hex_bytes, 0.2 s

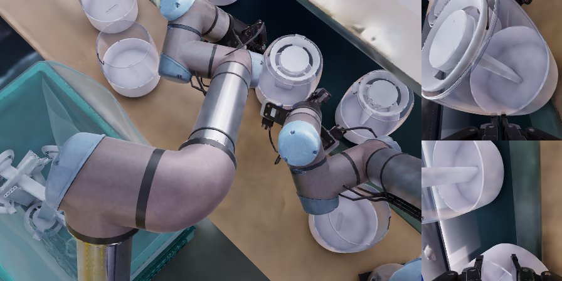R 245 955 411, 27 75 61, -63 61 -47, 37. L 137 950 552, 69 72 3, -63 63 -46, 6. Camera 1066, 0 95 31, 100 0 0

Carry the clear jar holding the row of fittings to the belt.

7D879B8628018118189647A979482E7F880A80DED8
